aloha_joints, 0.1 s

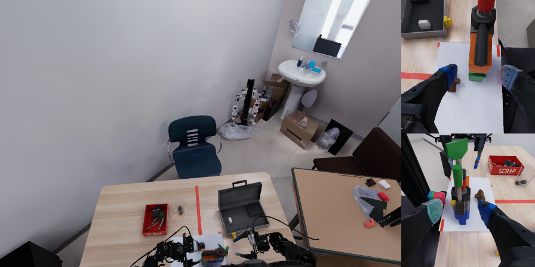R joints 23 72 -70 76 -2 39 70, 168 -153 194, 0 97 -25, 100 0 1, 49. L joints -5 -49 44 107 -21 -43 12, 168 20 152, 4 -82 -57, -100 -4 -1, 61. Camera -103 26 1256, 70 -5 -71, -8 -100 -1
[-0.080, -0.856, 0.761, 1.860, -0.369, -0.748, 0.207, 0.65, 0.396, 1.263, -1.225, 1.327, -0.032, 0.686, 1.214, 0.52]

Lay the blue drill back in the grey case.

[-0.089, -0.803, 0.790, 1.827, -0.343, -0.740, 0.243, 0.66, 0.396, 1.263, -1.225, 1.327, -0.032, 0.686, 1.214, 0.53]
